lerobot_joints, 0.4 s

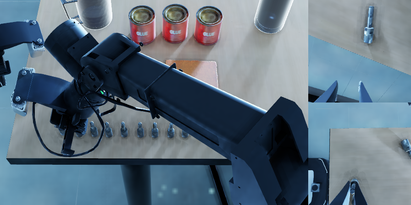R joints 49 140 125 -47 -18 -34, 338 171 53, 2 52 -86, 100 -5 0, 5. L joints -1 128 111 -72 -1 67, 434 303 56, 0 0 -100, -92 -39 0, 28. Camera -6 -11 698, 52 2 -86, 3 -100 0
{"right_j1.pos": 48.5, "right_j2.pos": 140.3, "right_j3.pos": 124.9, "right_j4.pos": -47.1, "right_j5.pos": -17.9, "right_j6.pos": -34.2, "right_grip.pos": 6, "left_j1.pos": -1.3, "left_j2.pos": 127.9, "left_j3.pos": 110.9, "left_j4.pos": -71.6, "left_j5.pos": -1.2, "left_j6.pos": 67.4, "left_grip.pos": 33}

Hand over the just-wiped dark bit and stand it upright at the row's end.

{"right_j1.pos": 48.4, "right_j2.pos": 140.3, "right_j3.pos": 122.8, "right_j4.pos": -44.9, "right_j5.pos": -18.0, "right_j6.pos": -34.3, "right_grip.pos": 0, "left_j1.pos": -1.3, "left_j2.pos": 127.9, "left_j3.pos": 110.9, "left_j4.pos": -71.6, "left_j5.pos": -1.2, "left_j6.pos": 67.4, "left_grip.pos": 33}
